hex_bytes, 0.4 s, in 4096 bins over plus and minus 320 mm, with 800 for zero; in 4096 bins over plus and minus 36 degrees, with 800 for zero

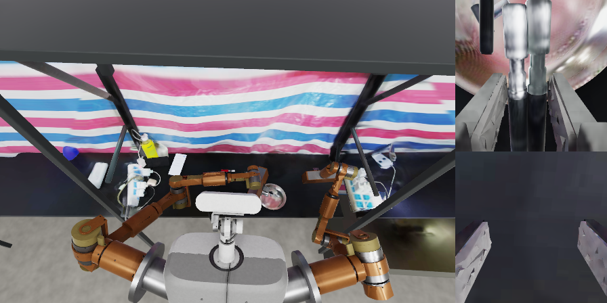R 444 1162 587, 2 97 26, 100 -3 6, 44. L 174 1215 552, 24 97 6, -41 16 -90, 19. Camera 1280, 0 83 56, 100 0 0

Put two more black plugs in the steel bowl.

8008008008008008007AD9397BC8348897E87D1D93
